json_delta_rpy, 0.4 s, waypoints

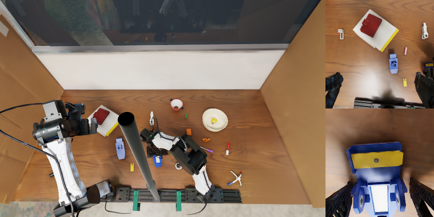R 233 6 13, 0 0 -100, 15 -99 0, 79. L 244 322 366, 52 4 -86, 8 -100 1, 97. Camera -91 -44 1017, 55 2 -83, 1 -100 -1

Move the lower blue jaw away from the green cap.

{"right": {"position": {"x": -2.7, "y": 1.8, "z": -1.4}, "rotation": {"roll": -0.3, "pitch": 0.3, "yaw": 0.4}, "grip": 0.39}, "left": {"position": {"x": 0.2, "y": -0.1, "z": -0.1}}}
